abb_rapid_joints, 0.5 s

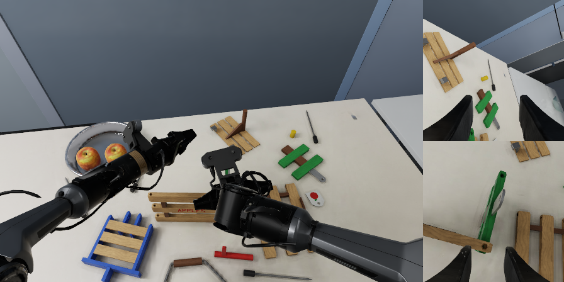R joints 59 96 -74 -36 64 61, 320 -68 186, 58 -3 -81, 11 -99 12, 27. L joints -14 107 -63 51 -34 -100, 454 25 227, 67 -71 -22, -23 -48 85, 42. Camera 0 7 746, 65 -7 -76, -10 -99 0
T_ROB_R: MoveAbsJ [58.6,96.4,-73.8,-35.7,63.8,60.9], vmax, fine, tool0;
T_ROB_R: g_MoveTo 27.0;
T_ROB_L: MoveAbsJ [-13.9,107.0,-63.3,50.7,-34.2,-100.0], vmax, fine, tool0;
T_ROB_L: g_MoveTo 42.1;

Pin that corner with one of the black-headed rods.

T_ROB_R: MoveAbsJ [60.4,89.6,-67.6,-25.6,66.1,34.5], vmax, fine, tool0;
T_ROB_R: g_MoveTo 26.9;
